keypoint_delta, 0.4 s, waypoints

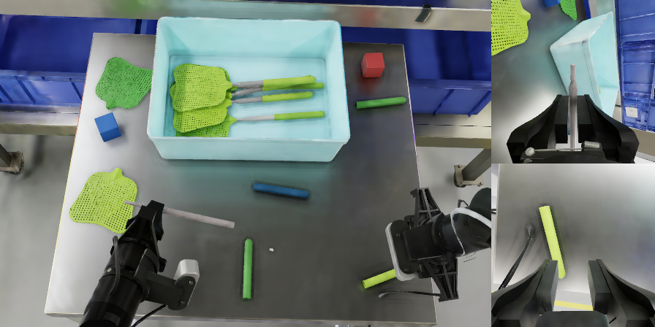R 279 791 207, -19 98 7, -15 -9 98, 30. L -107 717 244, 18 45 87, 26 -88 40, 8. Camera 842, 3 91 41, 100 -3 0

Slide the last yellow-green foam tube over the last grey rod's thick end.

R497506491493494471492504480 L502499502502502497505487505
